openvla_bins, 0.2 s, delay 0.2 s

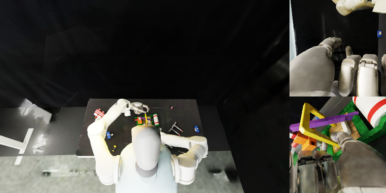R 17 264 1387, -19 -73 65, 98 -15 12, 17, tips -35 -83 200, -31 -103 198, -18 -76 102, 2 -77 94, 20 -85 82. L 16 130 1223, 73 56 -39, 56 -17 81, 20, tips -45 85 194, -43 112 194, -20 77 100, 0 79 94, 18 86 83. Camera 1366, 1 -54 -84

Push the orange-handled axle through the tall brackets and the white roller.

130 132 117 128 128 128 52 128 128 128 128 128 128 128 128 128 128 128 128 128 128 128 128 128 128 128 128 128 59 128 128 128 128 128 128 128 128 128 128 128 128 128 128 128
